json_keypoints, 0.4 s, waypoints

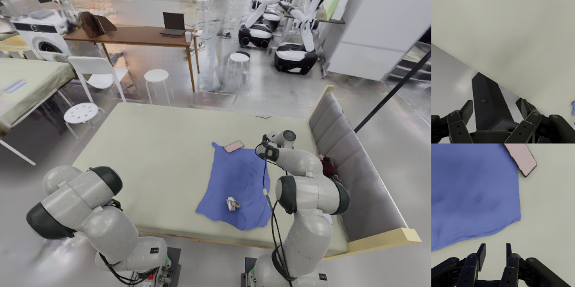R 709 -340 677, 37 2 -93, 92 -9 37, 35. L 186 569 597, -6 -49 -87, 69 -65 32, 78. Camera -57 -1 1655, 63 4 -77, 10 -99 3
{"right": {"points": [664.2, -342.5, 788.2, 683.5, -337.8, 666.7, 734.7, -342.8, 687.2]}, "left": {"points": [193.8, 627.6, 700.8, 220.4, 536.6, 612.3, 152.5, 600.7, 580.9]}}

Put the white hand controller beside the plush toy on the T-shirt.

{"right": {"points": [664.1, -342.5, 788.2, 683.6, -337.7, 666.8, 734.4, -342.8, 687.2]}, "left": {"points": [97.4, 684.6, 681.9, 133.4, 599.5, 590.7, 62.1, 660.7, 559.3]}}
